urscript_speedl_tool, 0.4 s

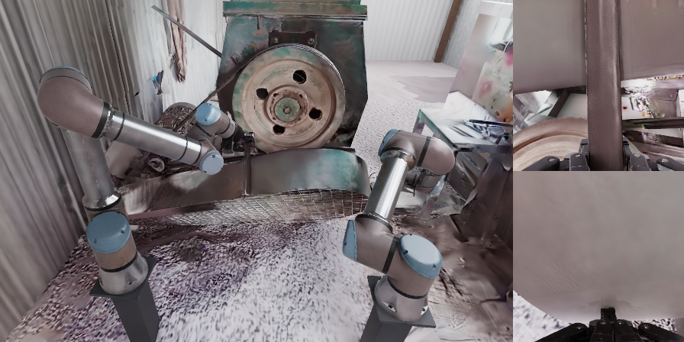R 466 998 1195, -93 34 -13, -24 -30 92, 0. L -30 597 1103, 44 68 59, -90 29 33, 33. Camera 1368, 0 55 83, 100 -1 0

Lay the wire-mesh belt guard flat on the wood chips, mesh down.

speedl(in_tool([-0.005, 0.000, -0.001, 0.00, 0.00, 0.00]), a=5) # right
rq_move(255) # right
speedl(in_tool([0.001, -0.002, 0.007, 0.00, 0.00, 0.00]), a=5) # left
rq_move(255) # left
